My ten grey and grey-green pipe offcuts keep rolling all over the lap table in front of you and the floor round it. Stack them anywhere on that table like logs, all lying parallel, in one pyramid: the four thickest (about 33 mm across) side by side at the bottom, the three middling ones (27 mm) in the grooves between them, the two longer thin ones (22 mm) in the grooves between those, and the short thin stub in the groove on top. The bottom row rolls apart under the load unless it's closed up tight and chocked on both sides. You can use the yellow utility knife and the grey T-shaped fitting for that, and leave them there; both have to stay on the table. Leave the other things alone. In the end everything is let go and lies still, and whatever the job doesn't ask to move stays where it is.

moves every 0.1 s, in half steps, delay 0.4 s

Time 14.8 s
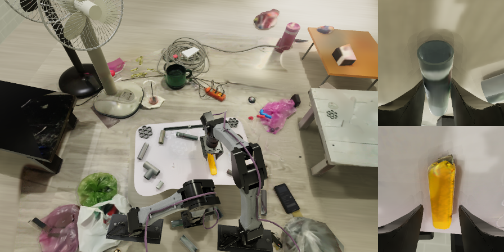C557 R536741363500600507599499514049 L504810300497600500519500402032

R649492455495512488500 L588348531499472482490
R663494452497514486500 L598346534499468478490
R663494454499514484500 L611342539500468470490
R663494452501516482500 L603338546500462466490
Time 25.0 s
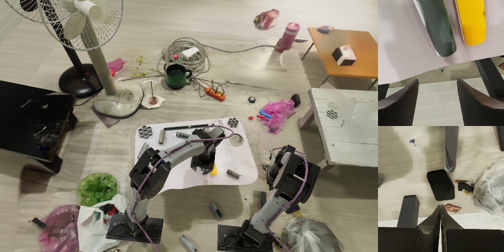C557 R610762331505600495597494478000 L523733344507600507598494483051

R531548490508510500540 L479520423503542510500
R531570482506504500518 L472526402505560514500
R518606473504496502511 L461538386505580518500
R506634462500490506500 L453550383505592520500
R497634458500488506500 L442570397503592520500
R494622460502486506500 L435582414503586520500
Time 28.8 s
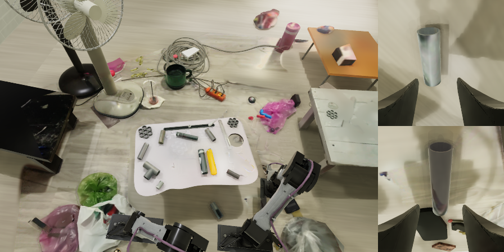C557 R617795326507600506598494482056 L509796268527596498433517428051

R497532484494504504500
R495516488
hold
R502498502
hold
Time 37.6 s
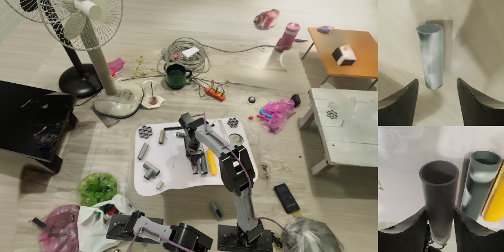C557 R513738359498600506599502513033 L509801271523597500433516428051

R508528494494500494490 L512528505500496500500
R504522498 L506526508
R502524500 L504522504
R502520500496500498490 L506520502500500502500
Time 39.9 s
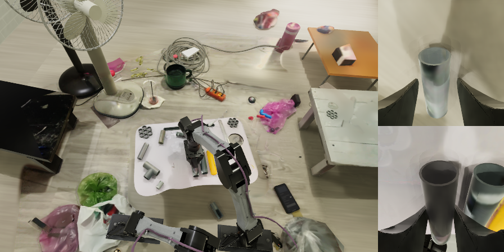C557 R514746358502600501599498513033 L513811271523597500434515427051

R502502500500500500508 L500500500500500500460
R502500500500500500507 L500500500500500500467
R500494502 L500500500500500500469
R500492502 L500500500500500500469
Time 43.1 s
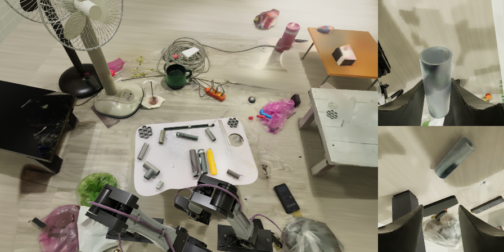C557 R537784304524595519536473589046 L512748266532595498459512410033

R542526505515554511500 L597344482470480466490
R538530504508542503500 L597346488470480466490
R534522496502526498500 L598354500472480468490
R526510494502516496500 L597362506474482472490
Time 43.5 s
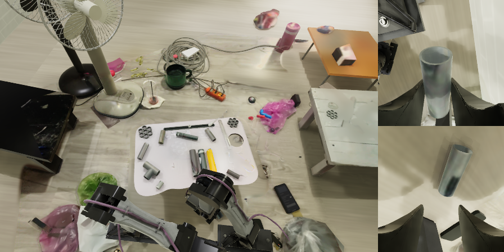C557 R541793307512595528572472564046 L529724260549587490472504404033

R514502497502508498500 L598370522476480473490
R514500499502506498500 L600370530476480471490
R514500497502504498500 L599380548478476471490
R514500497502504496500 L598386560478476473490
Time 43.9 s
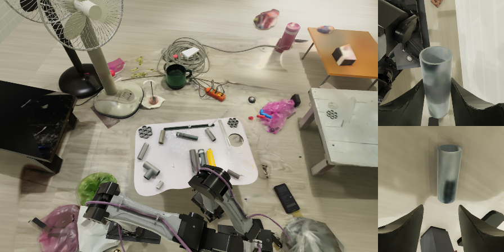C557 R545797308514595529581472551046 L546700261565575485483495402033

R516500493 L595402580478474475490
R514498493 L590412595481472477490
R512498493 L575432610481470481490
R508498496 L565444616481468485490
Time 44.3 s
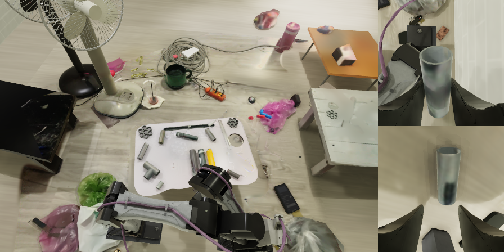C557 R544797309514595530582473550046 L561684268575564487493488401033

L542462626481468489490
L526476631482466493490
L498494634480464501490
L482504635476462505490
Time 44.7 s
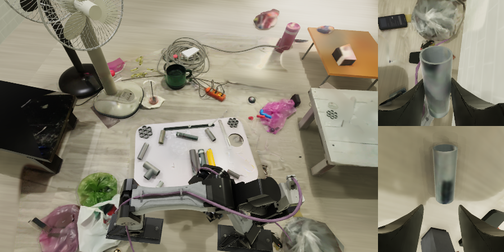C557 R546797308515594530582471549046 L576673287583556496509479403033

L460516629474460508490
L448524624475458510490
L433534610473456512490
L424548603473454514490
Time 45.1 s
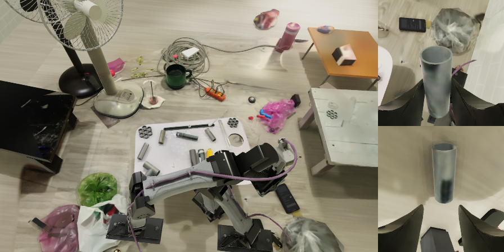C557 R546797308516594530582471549046 L577675315580559510533470410033

L412566592471452518490
L401578582471450522490
L394578571473448522490
L390574567479446519490
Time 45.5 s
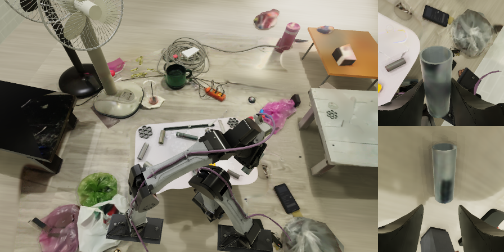C557 R546797308516594530582471549046 L567680335572566520554464424033

L383574555481446521490
L377568550485444521490
L376564540491444521490
L376568532493444520490
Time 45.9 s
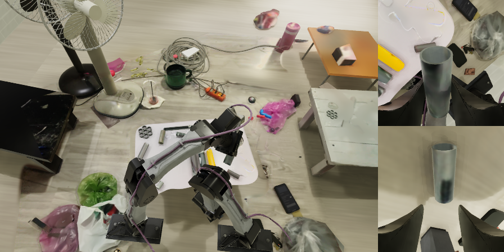C557 R546797308516594530582471549046 L550696350555580525577463448033

L379572524495446522490
L381574519496448524490
L394566511497454522490
L408560508499460522490
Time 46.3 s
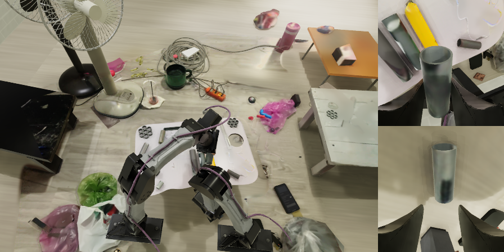C557 R546797308516594530582471549046 L530713357534590526593472476033

L444528505505474514490
L472502508508484505490
L491488509510492501490
L495486508510494499490
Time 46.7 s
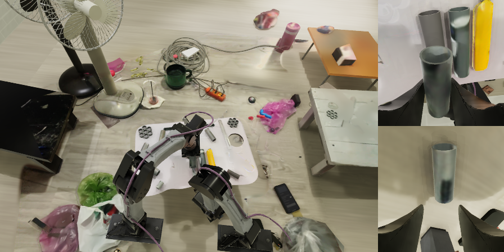C557 R546797308516594530582471549046 L510729358514596524599485502033

L494486506508494500490
L494486506508496500490
L494486504508496500490
L496490504506498500490
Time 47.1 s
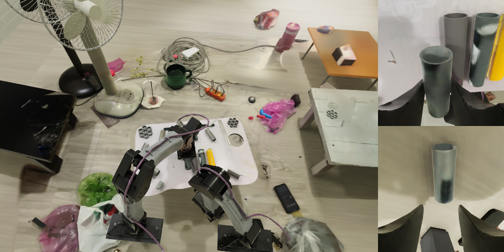C557 R546797308516594530582471549046 L506732358508597524599490508033

L498494502
hold
hold
hold
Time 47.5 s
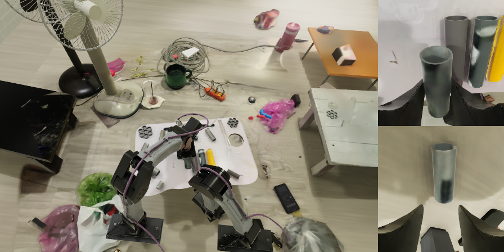C557 R546797308516594530582471549046 L505731359508596527599489510033

L494518498496498504490
L486534497492496506490
L486532497492496506490
L490528497494496506490
L496522498494498504490
L498522496494500504490
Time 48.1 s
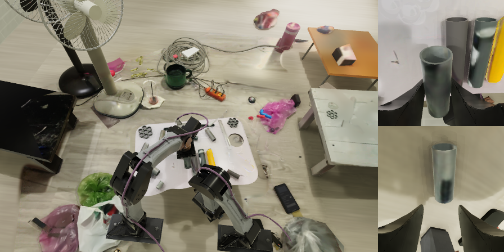C557 R546797308516594530582471549046 L505731359507596528599490511033

L498522496494500504490
L498522496494500504490
L498518496494500504490
L500510498
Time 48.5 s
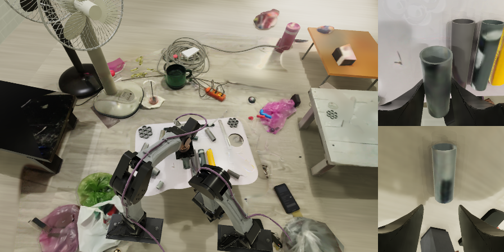C557 R546797308516594530582471549046 L504732359506596528599491513033

hold
hold
hold
hold
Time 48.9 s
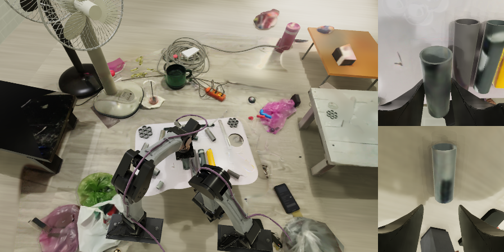C557 R546797308516594530582471549046 L503734359504597526599493513033

R506518504496502498500 L504518498496504502490
R514534505494504494500 L506536496492506506490
R516534501494502494500 L506532496494506504490
R506524500 L506516500
R496514502 L506498504
R494512504 L504498502
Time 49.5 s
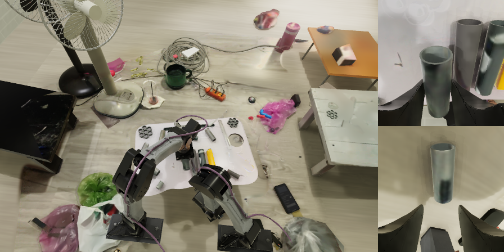C557 R547798308517594529583471547046 L503736359503597524599494513033

R494512502 L504498502
R494512502 L504498500
R496508500
R502520502496500498500 L502510498498502502490
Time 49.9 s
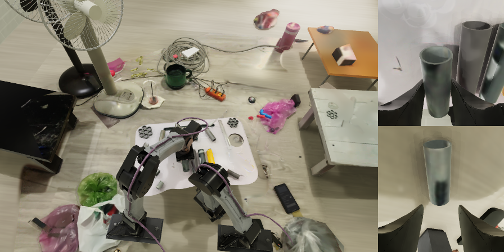C557 R549800308519594527583470547046 L503740358501598521599496513033

R504528504 L502518496496502504490
R506526504496500498500 L502520496494500504490
R506522502496500496500 L502524498494500504490
R504520504 L502520500496500504490
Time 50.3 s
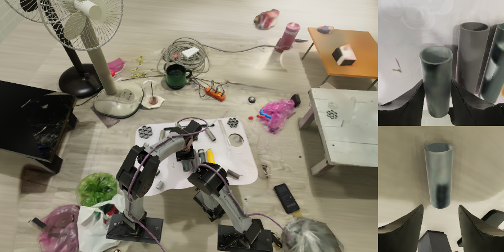C557 R549801309519594527582470548046 L503740359501598522599496512033

R504520504496500498500 L504516500496500502490
R506518502 L504516502
R504512500 L504512502
R502512500496498498500 L504512502496500502490
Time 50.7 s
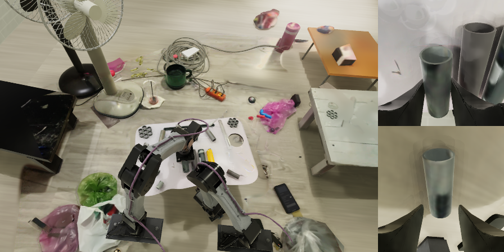C557 R549806310521594525582469548046 L503742358500598519599498512033

R502514500 L502514500
R502514500 L504514500
R506508496 L504506502
R504504496 L504502504
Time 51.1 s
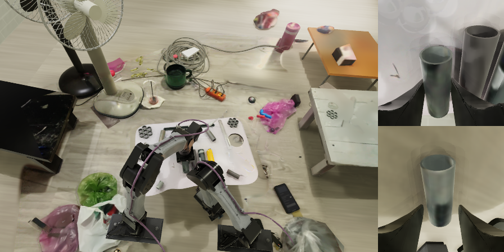C557 R550808310522595524582469548046 L503744358499598519599499512033

L506502504
L506502504
L506502504
L506500504
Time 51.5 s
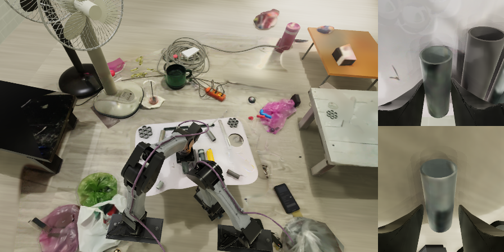C557 R550810311522595524581469549046 L503746358498599517599500512033

L506498504
L504498504
hold
hold
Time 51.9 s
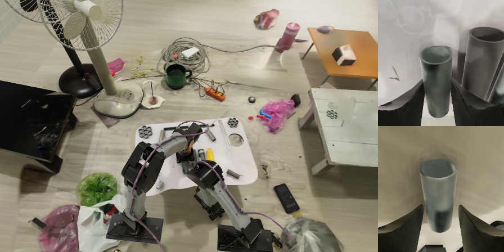C557 R550810311522595524581469549046 L503746358498599517599500512033

hold
hold
R500502498498502500460 L502500500500500500514
R500502498498502500460 L502500500500500500508
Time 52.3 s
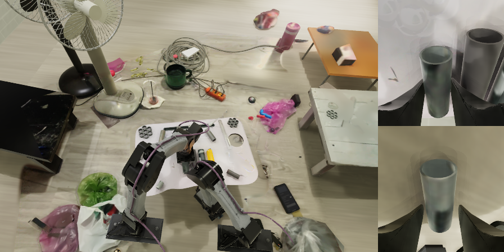C557 R550810311522595523581469549046 L503746358498599517599500512033

R502498500500500498469 L500500500500500500506
R500498500500500498469
R500498500500500500469
hold
hold
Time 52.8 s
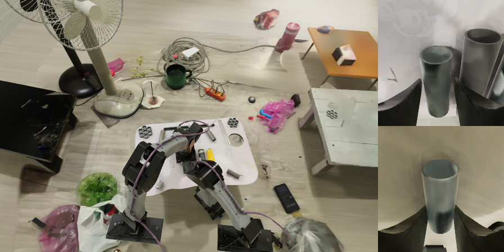C557 R550810310522595523581469549032 L503746358498599517599500511041

R500482500 L500484500502500498500
R500466500504500502490 L500468500506500496500
R494448494502486494490 L500438500513500491500
R487432491501470488490 L502408502523500485500
R477432487499450476490 L494394502525500482530
R473436488496434466490 L484404495521498485530
R461432490494430466490 L455440485506496494517
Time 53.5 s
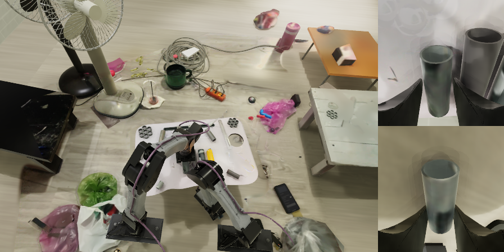C557 R551809310523595522581469550032 L503745358498599517599500511040

R440426504495430476490 L433464478496496498500
R407404514494446504490 L392478475486490503500
R387388513492458525490 L366482472482486503500
R378374510490468533490 L350476469484480501500
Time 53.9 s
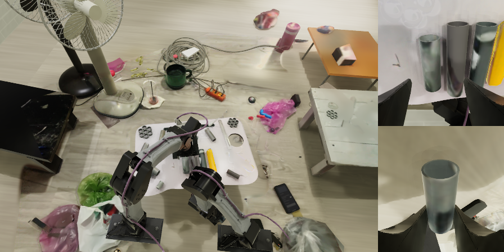C557 R551799302533592519560464571032 L504730360507595530599489511070

R374372504490470531490 L346474466488478499500
R378370504494484534490 L347474459490476499500
R378370510497500540490 L349478457490476499500
R383366517499512544490 L369482458492478499500
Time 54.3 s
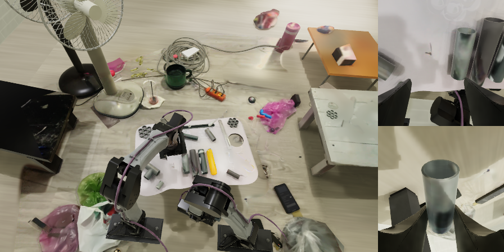C557 R540783302532592521537468587032 L487726358503597523598493520070

R385364521499520546490 L385486459494480498500
R398376532499530542490 L417490461496486498500
R411390548500540540490 L438492466498490498500
R423408575502556536490 L468494474
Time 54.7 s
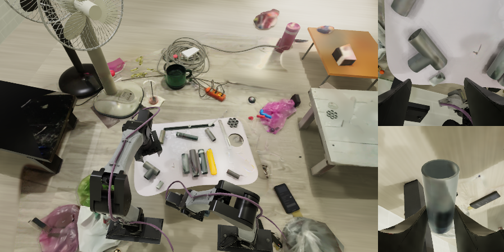C557 R524761303518597518536477590032 L460721354498599517592495539070

R430418597504568534490 L487496479
R433434622504580530490 L499498482
R442456636500586526490 L499498482
R450470633498584524490 L499498482
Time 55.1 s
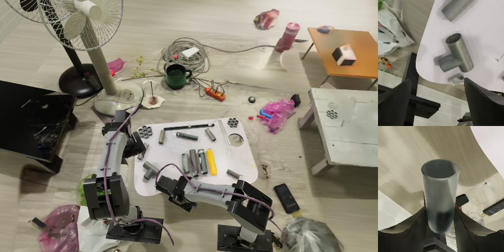C557 R509743310503599516553485583032 L445719350496599515587497549070

R452472625498580524490 L499500486
R458482597497566522490 L501502492
R463492576495554518490 L502504494
R475512544493538510490 L500502496
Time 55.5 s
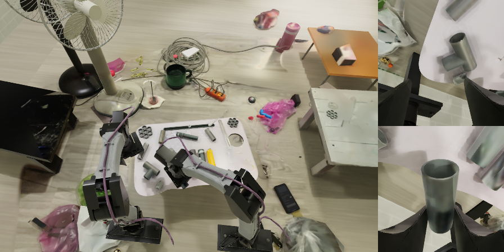C557 R500733331496598518584493553032 L444719349496599515588496548070

R480528527492524504490
R485522511494514502490
R488508507498508502490
R491492509
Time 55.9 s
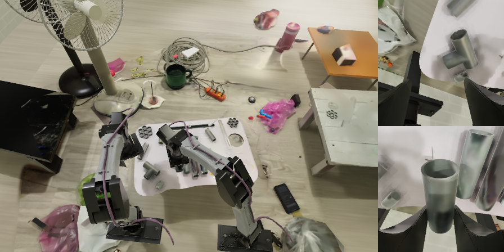C557 R495731348495598518598501522032 L445719348497599515588495548070

R491488509
R493490508
R494492506
R494492506
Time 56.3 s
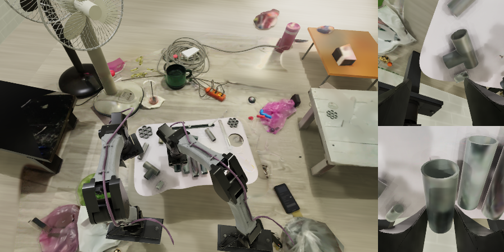C557 R494736349497599514599501514032 L444719348497599515587495548070

R496494504
R498498502
hold
hold
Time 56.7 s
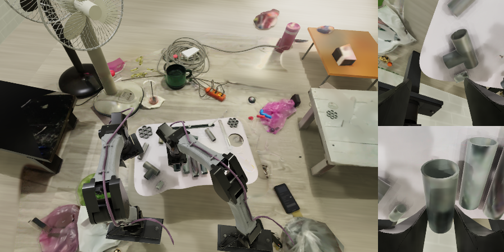C557 R493735350496599515599502513032 L444719348497599515587495548070

R500514502498498498490
R500528504
R500540504494498496490
R500542502494498496490
R500538502494496496490
R498522502
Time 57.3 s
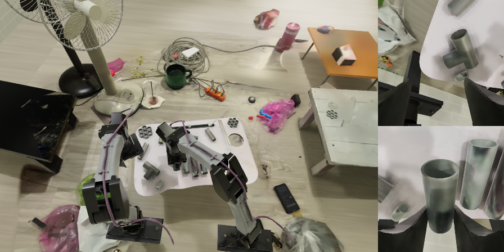C557 R493735350496599515599503513032 L444719348497599515587495548070

R498516504500496498490
R496516506
R496520506500496498490
R496520504
